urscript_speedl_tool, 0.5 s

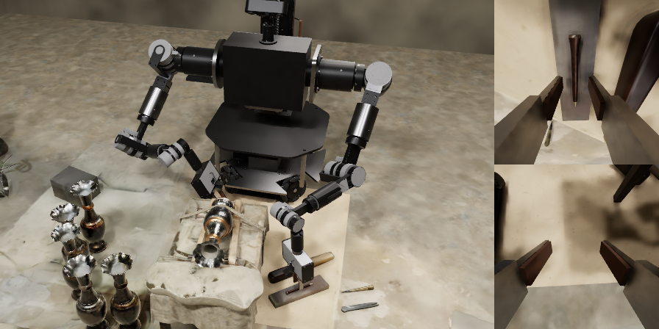R -103 1264 1575, 49 87 -12, -24 1 -97, 57. L 185 1368 1239, 8 100 4, -44 0 90, 30. Camera 1426, 0 56 83, 100 0 0

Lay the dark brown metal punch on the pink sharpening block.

speedl(in_tool([0.000, 0.000, 0.000, 0.00, 0.00, 0.00]), a=5) # right
rq_move(61) # right
speedl(in_tool([-0.001, 0.001, -0.124, 0.00, 0.00, 0.00]), a=5) # left
rq_move(151) # left
